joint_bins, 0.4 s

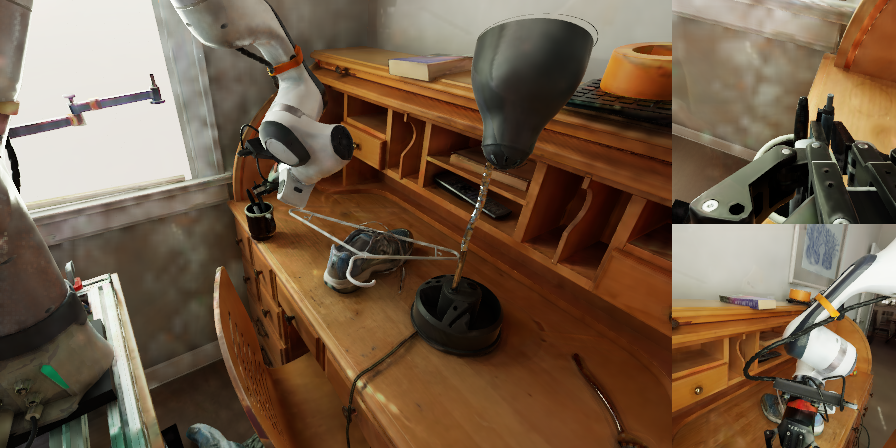R joints 9 26 2 -125 68 119 32, 464 275 122, -22 78 -58, 96 28 0, 8. Camera 152 -532 547, 48 70 -53, 83 -56 0

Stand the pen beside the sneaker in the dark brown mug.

128 128 128 128 128 128 128 1
